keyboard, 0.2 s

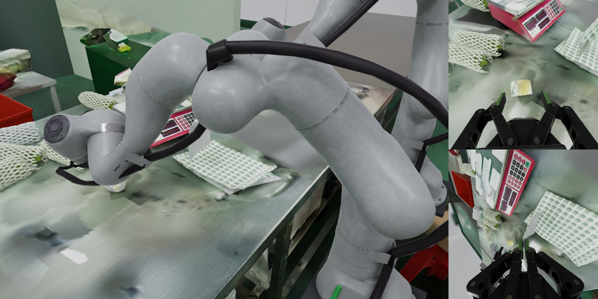R -43 486 1056, -56 82 11, 80 57 -17, 8. L -355 616 869, 5 76 65, 100 0 -8, 87. Camera 719, 0 53 85, 100 0 0

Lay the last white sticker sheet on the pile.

R> d32 f23 s17 k1 x8
